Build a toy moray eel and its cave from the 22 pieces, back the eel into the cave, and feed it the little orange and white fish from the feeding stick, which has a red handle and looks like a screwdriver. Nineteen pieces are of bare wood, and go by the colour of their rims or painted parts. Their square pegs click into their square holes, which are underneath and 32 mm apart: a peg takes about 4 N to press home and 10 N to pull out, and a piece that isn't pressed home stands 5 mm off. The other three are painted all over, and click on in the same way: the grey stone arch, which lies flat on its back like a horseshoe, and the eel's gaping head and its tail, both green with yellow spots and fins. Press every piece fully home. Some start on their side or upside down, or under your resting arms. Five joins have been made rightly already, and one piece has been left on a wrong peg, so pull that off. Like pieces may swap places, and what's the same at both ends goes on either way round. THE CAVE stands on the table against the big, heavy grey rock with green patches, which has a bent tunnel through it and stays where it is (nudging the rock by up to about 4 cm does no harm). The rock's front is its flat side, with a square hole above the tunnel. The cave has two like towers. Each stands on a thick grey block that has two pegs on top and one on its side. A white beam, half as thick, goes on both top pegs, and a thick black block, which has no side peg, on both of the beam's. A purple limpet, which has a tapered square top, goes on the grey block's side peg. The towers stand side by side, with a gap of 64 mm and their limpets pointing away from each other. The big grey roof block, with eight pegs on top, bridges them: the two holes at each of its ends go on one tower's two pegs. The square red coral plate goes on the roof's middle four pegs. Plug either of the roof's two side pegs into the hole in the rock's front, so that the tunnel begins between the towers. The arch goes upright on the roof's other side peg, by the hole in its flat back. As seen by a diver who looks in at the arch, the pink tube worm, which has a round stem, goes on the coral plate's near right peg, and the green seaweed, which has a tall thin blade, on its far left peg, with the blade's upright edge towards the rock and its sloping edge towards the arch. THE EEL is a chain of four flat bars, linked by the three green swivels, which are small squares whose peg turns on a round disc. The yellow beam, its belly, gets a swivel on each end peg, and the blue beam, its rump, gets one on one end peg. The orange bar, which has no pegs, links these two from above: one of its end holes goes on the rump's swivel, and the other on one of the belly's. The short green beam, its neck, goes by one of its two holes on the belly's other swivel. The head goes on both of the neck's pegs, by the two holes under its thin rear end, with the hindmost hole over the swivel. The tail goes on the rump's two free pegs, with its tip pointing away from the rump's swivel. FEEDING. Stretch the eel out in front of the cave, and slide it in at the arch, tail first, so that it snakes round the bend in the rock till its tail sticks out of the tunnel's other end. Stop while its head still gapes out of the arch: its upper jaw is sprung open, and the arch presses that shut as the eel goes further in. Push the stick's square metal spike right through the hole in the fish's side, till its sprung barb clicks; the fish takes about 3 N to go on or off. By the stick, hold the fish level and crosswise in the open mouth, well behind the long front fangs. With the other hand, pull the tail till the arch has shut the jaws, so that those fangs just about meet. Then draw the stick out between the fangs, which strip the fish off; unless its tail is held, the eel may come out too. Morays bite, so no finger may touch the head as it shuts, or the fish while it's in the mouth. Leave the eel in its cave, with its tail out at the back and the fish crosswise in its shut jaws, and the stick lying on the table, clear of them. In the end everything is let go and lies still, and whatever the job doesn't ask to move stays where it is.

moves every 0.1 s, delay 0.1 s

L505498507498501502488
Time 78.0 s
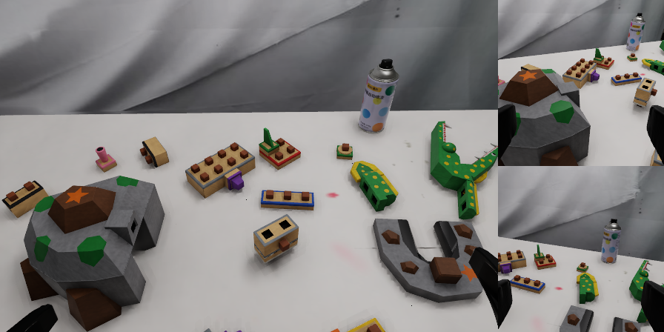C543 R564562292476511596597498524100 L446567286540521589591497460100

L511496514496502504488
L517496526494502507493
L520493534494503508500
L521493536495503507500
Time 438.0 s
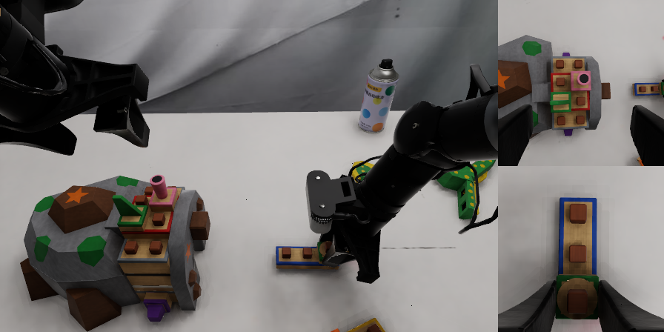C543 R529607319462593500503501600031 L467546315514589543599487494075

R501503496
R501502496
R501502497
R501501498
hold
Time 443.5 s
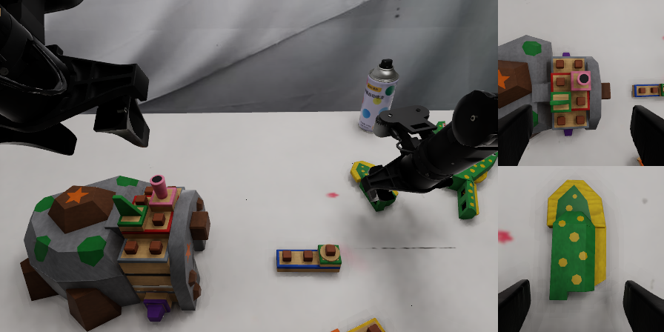C543 R560603347488590541597502525071 L467546315514589543599487494075

hold
hold
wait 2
R499506503
R498512506
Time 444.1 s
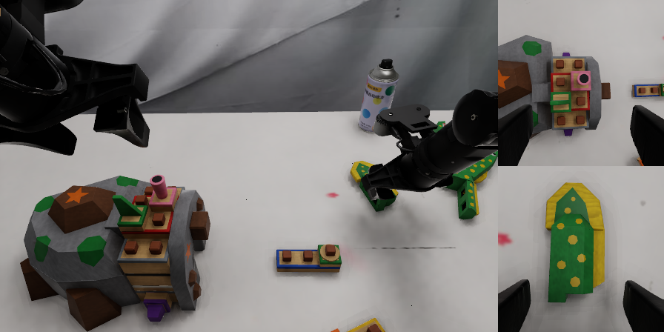C543 R560603347488590541597502525071 L467546315514589543599487494075

R498512505
R498511505
R497509504
R497508504
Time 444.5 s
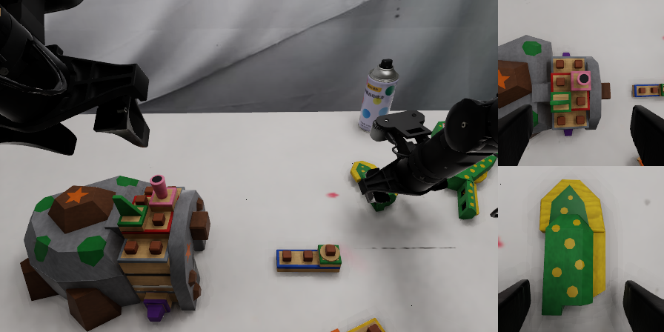C543 R560607349488590541597502524071 L467546315514589543599487494075

R497508504
R497508504
R496508504
R496507503
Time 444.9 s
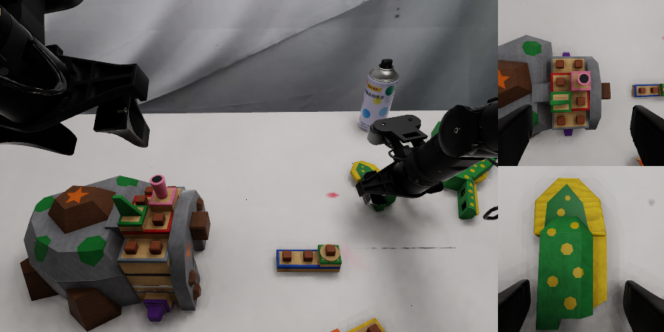C543 R560610350488590541597502524071 L467546315514589543599487494075

R497504502500499500491
R497502501500500500491
R497500500500499500495
R498500500
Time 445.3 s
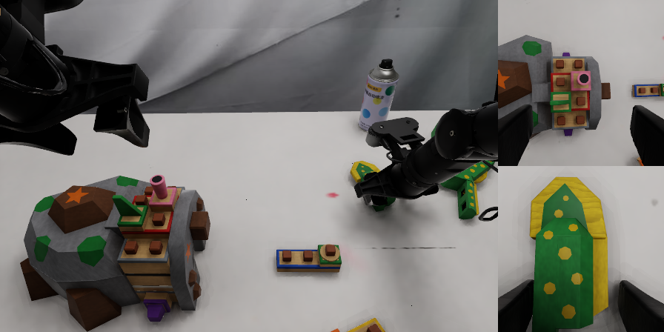C543 R559612351488590541597502523063 L467546315514589543599487494075

R498500500
R497500499
R498500499500499500491
R499500499500500500491
hold
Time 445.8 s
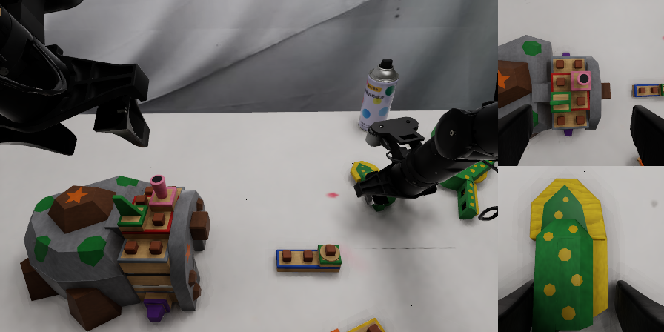C543 R559611351488590541597502523054 L467546315514589543599487494075

hold
hold
hold
R500500499500500500482
R500501499500500500482
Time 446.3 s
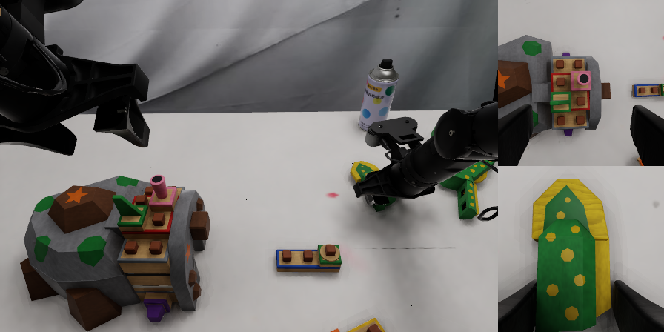C543 R559611351488590541597502524051 L467546315514589543599487494075

R500500499500500500488
R500500499500500500488
R500501499500500500488
hold
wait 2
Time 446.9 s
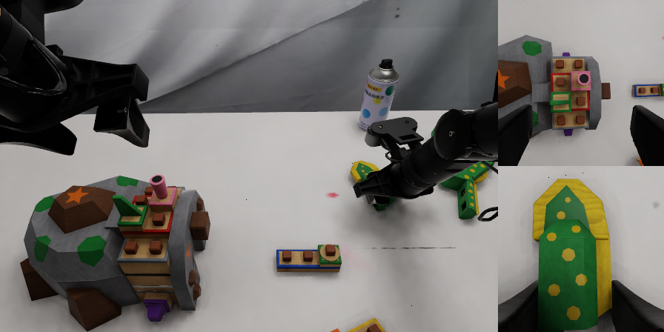C543 R559611351488590542597502524049 L467546315514589543599487494075

hold
R500490499
R500480498
R494470494502494497490
R489463492504488494490
R485466490507482491490
R483474488507479490490
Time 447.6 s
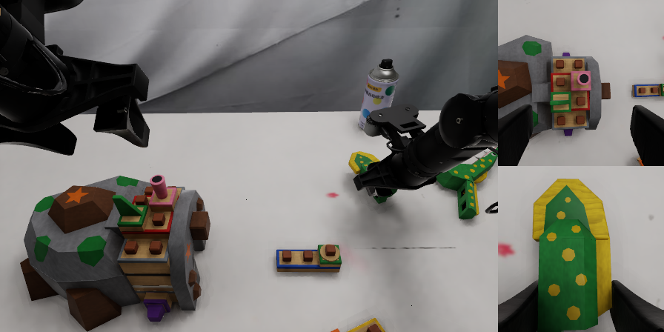C543 R557603350488589544595498530049 L467546315514589543599487494075

R483480486507478489490
R482481487508478489490
R483479488510478489490
R482478489511478490490
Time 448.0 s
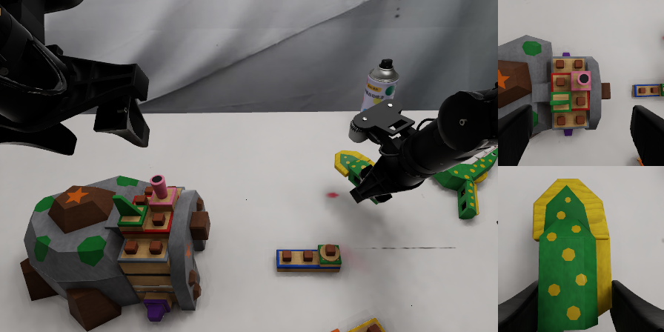C543 R551597344486587547585486551049 L467546315514589543599487494075

R483477488511478490490 L507503498498505499479
R483477488511478490490 L513507496497511498479
R483477488511478489490 L520510492496518497489
R483477488512479489490 L525513490495522496500
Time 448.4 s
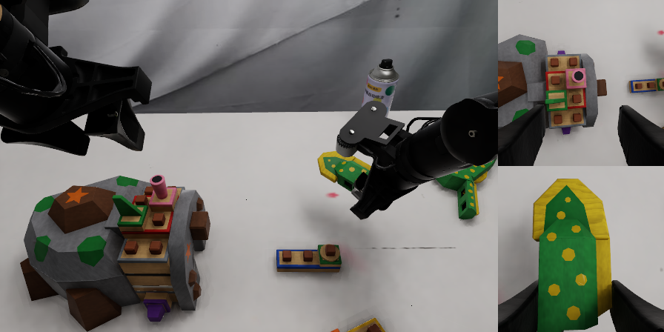C543 R544590338482583552565470570049 L470547313520589540598485484055

R484477487512479490490 L527514490494523495500
R484476486512479490490 L528513490495523495500
R484476486512479490490 L528510491496523493500
R484476486512479490490 L528508491497523492500
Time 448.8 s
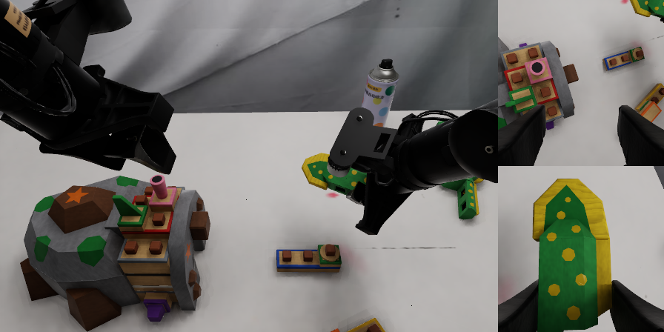C543 R540585334478579557546457578049 L478550309532590530591479463055

R485476485513480490490 L528506492499523491500
R486475484513480489490 L529504492500522490500
R487475484513480489490 L528502493501522489500
R487474484513480489490 L528500494501521488500
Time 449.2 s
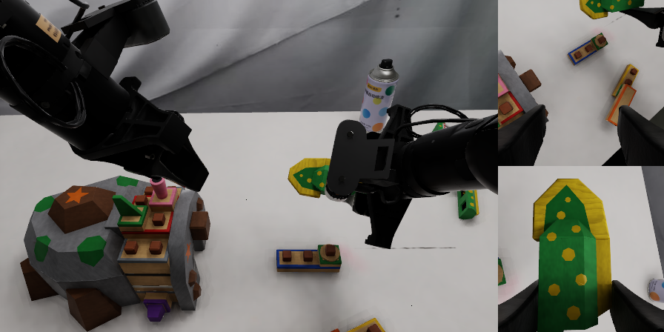C543 R535578328473575561522444580049 L487551306548586519576471442055

R489475483513480489490 L527498496503520486500
R490476482513481489490 L527496497504520485500
R491476482514482489490 L526494499505519485500
R492476482514482489490 L526492500506518484500
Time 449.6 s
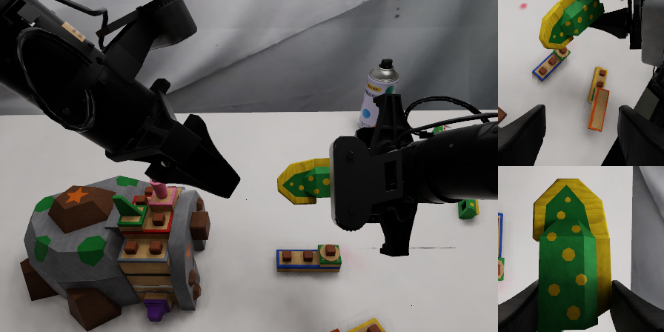C543 R531571322466569564498431573049 L496550304563577509555463425055

R493475482514483489490 L525490502508516483500
R494475482515483488490 L524488504509515482500
R495475482515484488490 L523486506510513482500
R497475483515485489490 L521486507510512483500
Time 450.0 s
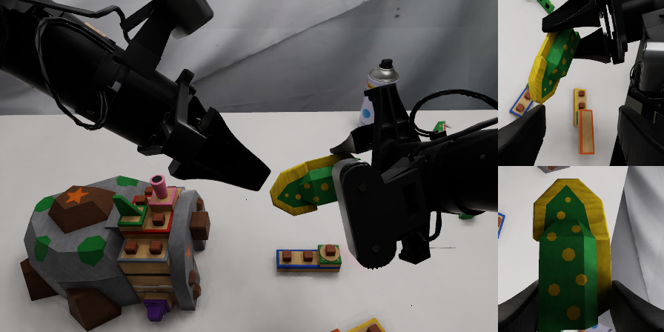C543 R528562315459561568474421555049 L504546304579562501530464412055

R499482488511489492490 L515490507507508487500
R500485491509492493490 L515497506504504491500
R500487492508493494490 L516501504502502494500
R500487492507494494490 L516503503502501495500
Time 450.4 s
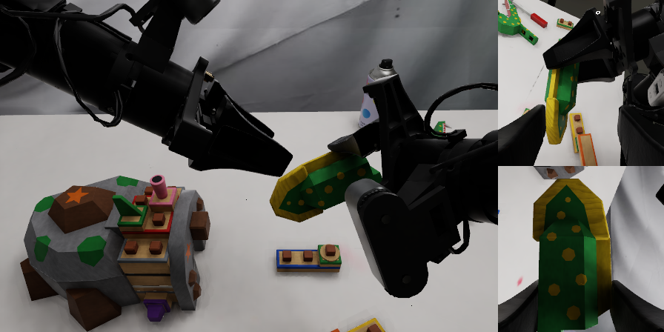C543 R527557312455556569462418542049 L509544306585552500520468407055

R501488494507495495490 L515504501501502496500
R501490495506496496490 L513504500500502497500
R502492497504497497490 L509503500
R502492497503497497490 L509503500
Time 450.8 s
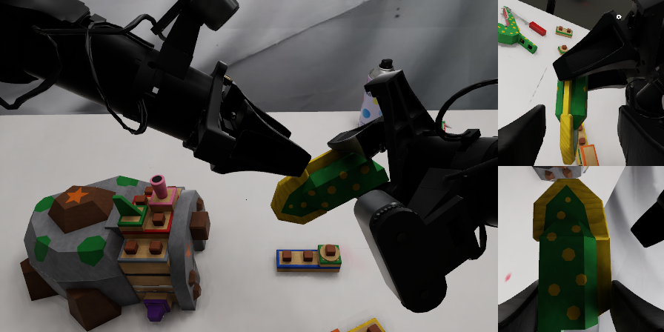C543 R527554310453554570457417535049 L512545306586551500518469407055

R502492497504497497490 L509503501
R501490496504497498490 L510504501
R501490496504498498490 L510503501
R501492498503499498490 L508501501
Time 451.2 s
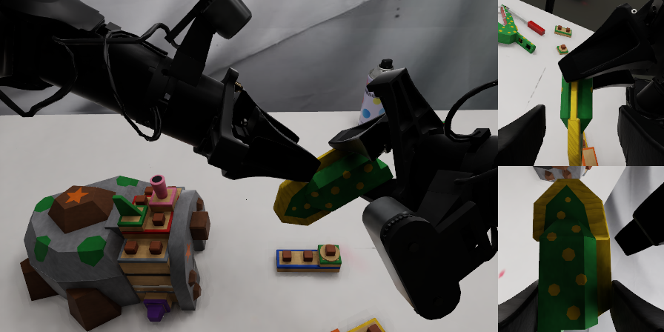C543 R527552309452552570453417530049 L514546306586551500518469407055

R502495500 L505500501
R502496501 L504499501
R502495501 L503498501
R502495501 L503498501
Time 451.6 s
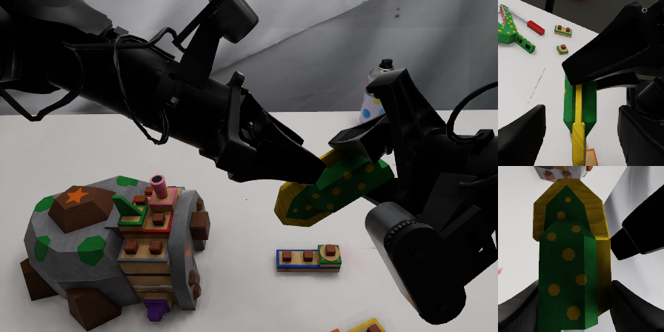C543 R527552308452552570451417528049 L515547306586551500518469407055

R501496501 L503499501
R500496501 L503498501
R500496501 L502498500
R500497501 L501498500
